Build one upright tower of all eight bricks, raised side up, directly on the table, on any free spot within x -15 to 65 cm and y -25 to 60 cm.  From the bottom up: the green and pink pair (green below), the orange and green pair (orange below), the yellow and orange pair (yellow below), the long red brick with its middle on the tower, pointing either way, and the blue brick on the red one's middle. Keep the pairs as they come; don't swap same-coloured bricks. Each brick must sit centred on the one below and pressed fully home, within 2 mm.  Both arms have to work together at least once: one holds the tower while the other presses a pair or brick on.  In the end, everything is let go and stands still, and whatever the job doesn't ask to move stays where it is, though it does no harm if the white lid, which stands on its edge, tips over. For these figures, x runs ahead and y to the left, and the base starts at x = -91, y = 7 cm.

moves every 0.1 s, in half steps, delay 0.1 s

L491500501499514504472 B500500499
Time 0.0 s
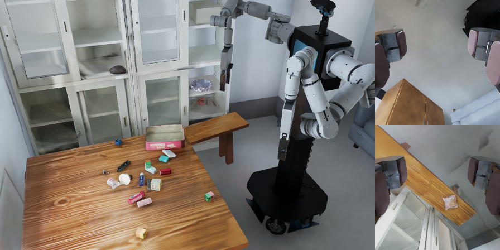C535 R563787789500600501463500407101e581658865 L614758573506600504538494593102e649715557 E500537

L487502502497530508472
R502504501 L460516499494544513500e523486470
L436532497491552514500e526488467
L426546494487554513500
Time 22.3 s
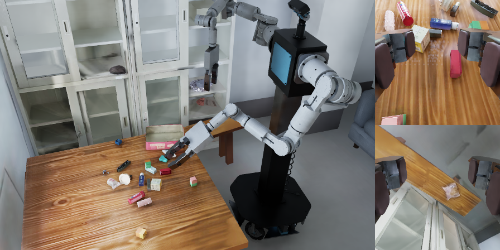C535 R537787789500600501452501412101e564658862 L473814616425562477473503596074e619771597 E500537

B519503490
B519503491
B519503491
B519503490
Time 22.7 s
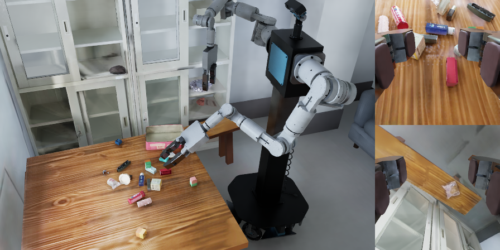C535 R534787789500600501450501413101e562658862 L467814617425562478474503597074e613771596 E500537

B519503490
B519503490
B519503490
B520503491
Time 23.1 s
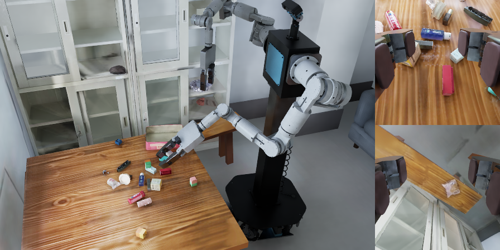C535 R531787789500600501449501414101e560658862 L461814619425562479476503597074e607771595 E500537

B520502491
B520502491
B519502490
B519502490
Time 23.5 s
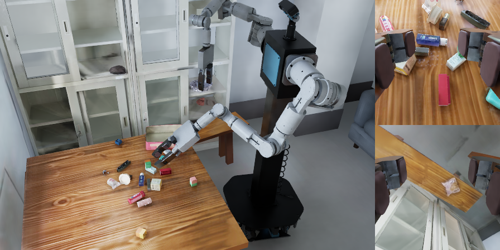C535 R528787789500600501448501415101e558658861 L455814620424562480477503597074e600771593 E500537

B519502490
B519501490
B520501491
B520501491
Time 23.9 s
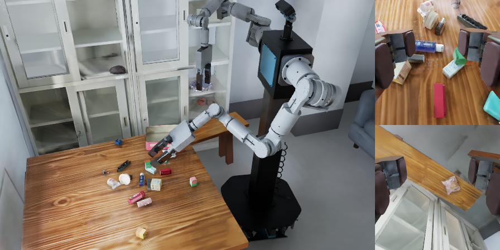C535 R525787790500600501446501416101e556658861 L449814621424562481479503598074e594771593 E500537

B520501491
B520501490
B519501490
B519501490
